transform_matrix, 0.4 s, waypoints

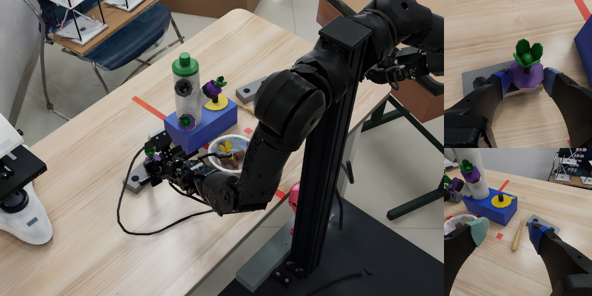R 210 -196 210, 89 35 -30, 36 -93 -1, 49. L 372 157 44, 84 -14 -52, -17 -99 -1, 37. Camera -372 735 1126, 45 -50 -74, -74 -67 0
right matrix: 0.287 0.360 0.887 0.210 0.103 -0.933 0.345 -0.196 0.952 -0.008 -0.305 0.210; gripper: 0.049
left matrix: 0.507 -0.172 0.845 0.372 -0.096 -0.985 -0.143 0.157 0.857 -0.008 -0.516 0.044; gripper: 0.037

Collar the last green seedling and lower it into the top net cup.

right matrix: 0.286 0.361 0.888 0.210 0.103 -0.933 0.346 -0.195 0.953 -0.008 -0.304 0.210; gripper: 0.050
left matrix: 0.512 -0.173 0.841 0.382 -0.098 -0.985 -0.143 0.155 0.853 -0.010 -0.522 0.043; gripper: 0.000
